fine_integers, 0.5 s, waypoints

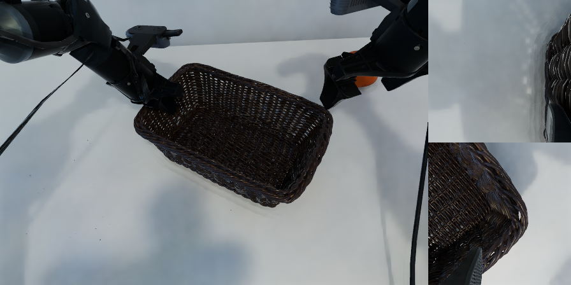R 329 -190 180, 13 14 -98, 35 -93 -9, 100. L 396 107 73, 11 -40 -91, -45 -84 32, 13. Camera 57 9 506, 51 2 -86, -1 -100 -3
32922,-18962,17991,-29667,-5190,-2283,9980,39635,10678,7270,26797,-6093,2819,1311

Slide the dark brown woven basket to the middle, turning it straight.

32922,-18962,17994,-29667,-5190,-2284,9980,39420,12835,7816,27814,-202,4346,0
